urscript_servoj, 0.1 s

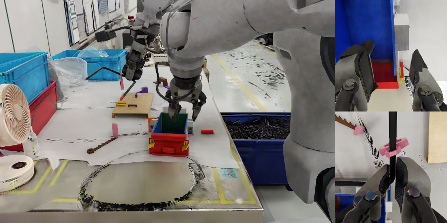R joints 53 -95 -57 -74 90 42 34, 545 -56 168, 38 -5 -92, -15 -99 -1, 6. L joints -29 -50 25 -103 5 -41 -45, 385 80 98, -4 -37 -93, -98 19 -4, 36. Camera 447 791 400, -2 -93 -38, -100 2 0
servoj([0.9216, -1.6508, -0.9895, -1.2837, 1.5758, 0.7334, 0.5995]) # right
rq_move(243) # right
servoj([-0.5120, -0.8674, 0.4374, -1.7955, 0.0832, -0.7200, -0.7783]) # left
rq_move(179) # left

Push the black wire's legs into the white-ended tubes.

servoj([0.9215, -1.6517, -0.9894, -1.2810, 1.5731, 0.7337, 0.6010]) # right
rq_move(255) # right
servoj([-0.4901, -0.8386, 0.4329, -1.8032, 0.0919, -0.7202, -0.7428]) # left
